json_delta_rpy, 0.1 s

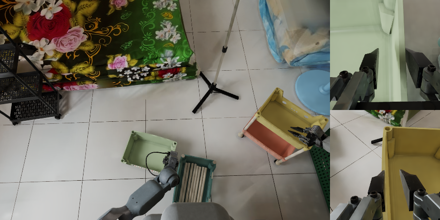R 469 -559 438, 59 56 -58, 74 -66 13, 21. L 433 38 81, 58 -6 -81, -27 -95 -13, 33. Camera 79 52 1532, 42 1 -91, -1 -100 -2

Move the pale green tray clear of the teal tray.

{"right": {"grip": 0.22}, "left": {"position": {"x": 2.4, "y": 1.0, "z": -2.4}, "rotation": {"roll": 0.3, "pitch": -0.2, "yaw": -0.1}, "grip": 0.31}}
